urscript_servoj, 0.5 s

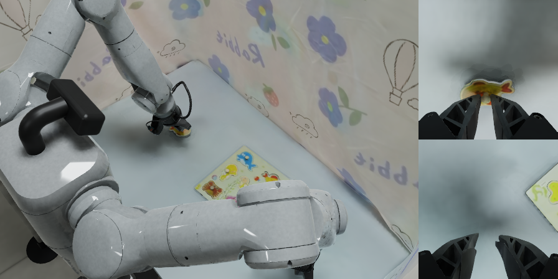R joints 47 -50 -92 -105 6 -22 27, 356 -360 74, 0 1 -100, 62 79 0, 27. L joints -33 -74 80 -113 3 12 -18, 412 218 30, 35 8 -93, -22 97 0, 11. Camera -77 -540 1112, 39 48 -79, 77 -63 0
servoj([0.8178, -0.8659, -1.6091, -1.8252, 0.1084, -0.3908, 0.4763]) # right
rq_move(169) # right
servoj([-0.5844, -1.2891, 1.4034, -1.9741, 0.0507, 0.2056, -0.3170]) # left
rq_move(220) # left

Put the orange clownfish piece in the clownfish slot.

rq_move(168) # right
servoj([-0.6468, -1.3855, 1.2756, -1.9441, -0.0055, 0.1099, -0.3877]) # left
rq_move(255) # left
